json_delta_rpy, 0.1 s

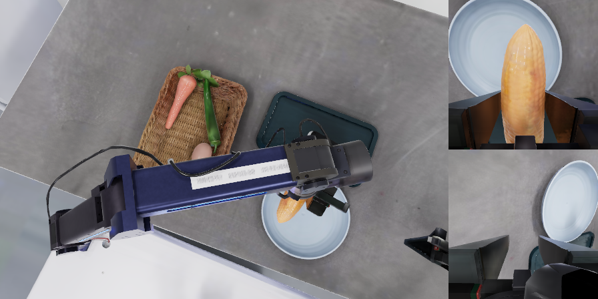R 237 -347 116, -1 52 -86, -2 86 52, 34. L 251 -103 120, 2 -14 -99, 17 98 -14, 42. Camera 127 0 776, 22 10 -97, 37 -93 -1

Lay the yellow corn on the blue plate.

{"left": {"position": {"x": -1.6, "y": -7.1, "z": -1.6}, "rotation": {"roll": -0.4, "pitch": 0.1, "yaw": 0.2}, "grip": 0.41}}
